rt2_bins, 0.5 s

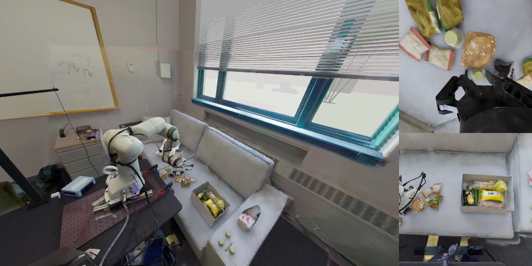R 466 187 16, -3 3 -100, -78 62 4, 54. Camera -73 -677 1075, 62 64 -45, 74 -67 6

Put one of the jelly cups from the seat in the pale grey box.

0 128 128 128 128 128 128 87
